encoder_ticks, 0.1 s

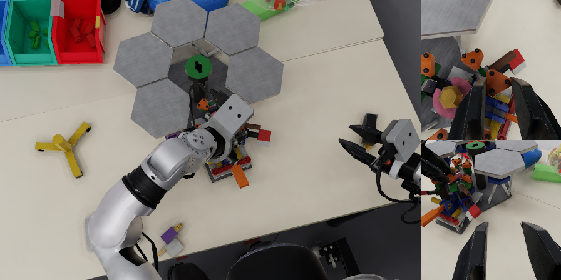R joints 13 -67 -47 -22 66 47 40, 266 -227 206, 74 58 -35, 59 -80 -6, 30. L joints -91 38 -54 7 -87 63 1, 337 -42 159, 36 -61 -71, -85 -52 1, 21. Camera 83 70 929, 30 -7 -95, -22 -98 0
2201,1286,1516,1800,2795,2584,2509,30,1017,2485,1436,2128,1063,2768,2061,21

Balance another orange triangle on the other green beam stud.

2201,1286,1516,1800,2795,2584,2509,29,1018,2482,1427,2132,1073,2771,2055,0
